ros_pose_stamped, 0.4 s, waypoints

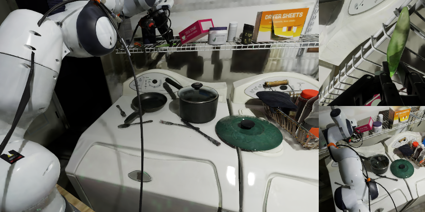R 834 38 322, 41 -18 -89, 58 81 11, 17. Camera -17 -374 460, 74 45 -50, 48 -87 -6
pose: {position: {x: 0.8337, y: 0.0377, z: 0.3220}, orientation: {x: 0.310, y: 0.922, z: -0.018, w: 0.231}}
gripper: {position: 0.0167}

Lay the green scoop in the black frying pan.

pose: {position: {x: 0.7963, y: 0.0589, z: 0.3436}, orientation: {x: 0.305, y: 0.924, z: -0.017, w: 0.229}}
gripper: {position: 0.0002}
